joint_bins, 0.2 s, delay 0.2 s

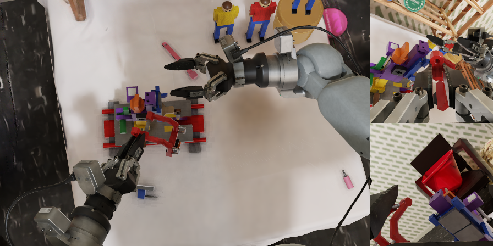R joints -40 54 -11 66 64 -14 -69, 459 -24 270, 13 99 6, 74 -6 -67, 100. L joints 77 -28 11 -132 -76 -10 -16, 355 55 297, 72 -59 -37, -27 -73 63, 12. Camera 107 33 1359, 23 -6 -97, -25 -97 0

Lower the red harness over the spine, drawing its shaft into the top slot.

128 128 128 127 128 128 127 253 128 117 131 136 135 119 128 0
